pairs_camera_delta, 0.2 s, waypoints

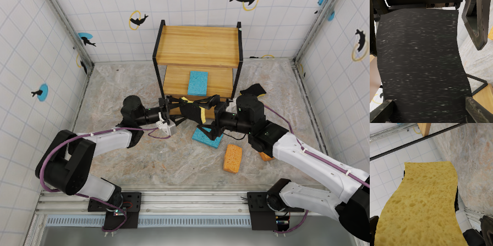R 47 -28 699, -84 -20 51, 15 81 57, 96. L 4 -48 738, 98 -19 7, 11 79 60, 57. Camera 845, -4 -49 -87

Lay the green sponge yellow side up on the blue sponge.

R: position x=+1 y=-5 z=+2 rotation rx=+0.7 ry=+1.1 rz=+1.2 | L: position x=+0 y=+1 z=+1 rotation rx=-0.4 ry=-0.4 rz=-0.3 grip=-41
